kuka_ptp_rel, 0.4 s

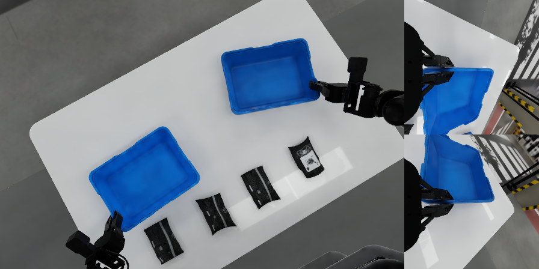R joints -5 -61 25 -86 -100 25 -18, 480 -413 62, 62 10 -78, -30 -89 -35, 12. L joints 8 76 -28 -93 97 14 2, 411 419 67, 58 -24 -78, 10 -93 36, 12. Camera 365 109 1167, 13 -7 -99, -48 -87 0

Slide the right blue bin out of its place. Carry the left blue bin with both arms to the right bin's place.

R: PTP_REL {A1 -12.28, A2 6.75, A3 4.86, A4 7.47, A5 5.34, A6 7.08, A7 0.91}
R: GRIP(0.0)
L: PTP_REL {A1 2.35, A2 1.95, A3 -0.11, A4 -0.75, A5 -0.44, A6 -1.89, A7 -2.28}
L: GRIP(0.0)
